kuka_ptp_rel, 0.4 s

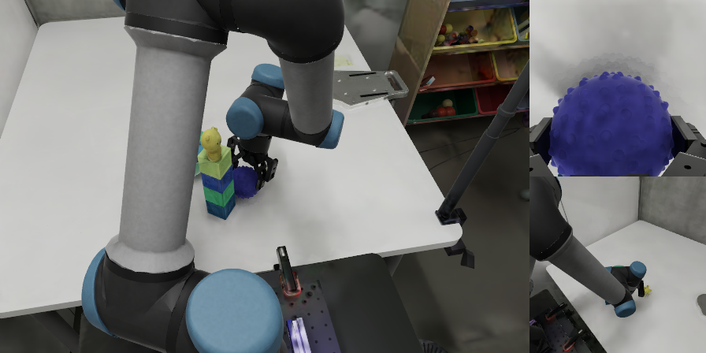R joints -210 -56 119 -139 -82 16, 476 -79 56, -15 23 -96, -73 -68 -5, 73. Camera -199 4 864, 63 -12 -76, -19 -98 0

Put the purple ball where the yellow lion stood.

PTP_REL {A1 -6.80, A2 -0.13, A3 -7.16, A4 9.04, A5 -4.90, A6 -18.18}
GRIP(32.3)
